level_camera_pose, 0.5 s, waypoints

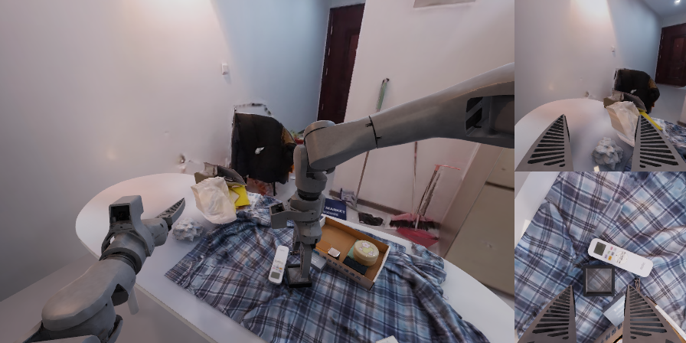R 124 528 437, 0 100 1, -8 -1 100, 87. L -280 350 481, -15 17 97, 99 0 16, 119. Base. Camera 605, 0 46 89, 100 1 0
R531632359500600501492499600087 L430587370485517597599500516119 B500500500

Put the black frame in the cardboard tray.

R531646358500600499493501600089
